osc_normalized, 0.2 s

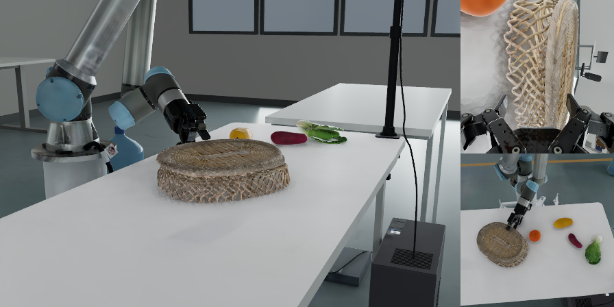R 473 126 52, 86 -13 -50, 49 -7 87, 88. Camera 1489 -601 363, -76 61 -24, 62 78 0

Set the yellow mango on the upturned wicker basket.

[-0.038, 0.008, 0.002, 0.000, 0.000, 0.000, -1.00]
